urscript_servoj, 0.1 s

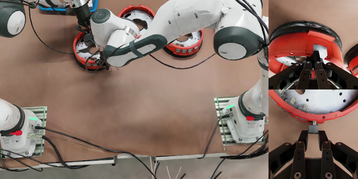R joints 60 36 7 -98 -4 133 32, 258 101 66, -3 3 -100, 60 -80 -4, 24. L joints -34 33 7 -107 -33 117 -37, 435 181 48, -44 -23 -87, 49 -87 -2, 0. Camera -249 8 1085, 34 -2 -94, -7 -100 0
servoj([1.0559, 0.6287, 0.1194, -1.7041, -0.0647, 2.3270, 0.5664]) # right
rq_move(181) # right
servoj([-0.5954, 0.5693, 0.1254, -1.8692, -0.5822, 2.0387, -0.6418]) # left
rq_move(254) # left

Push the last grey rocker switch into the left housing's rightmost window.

servoj([1.0723, 0.6422, 0.1048, -1.6805, -0.1029, 2.3027, 0.5860]) # right
rq_move(255) # right
servoj([-0.5929, 0.5989, 0.1149, -1.9067, -0.6106, 2.1091, -0.6000]) # left
rq_move(255) # left
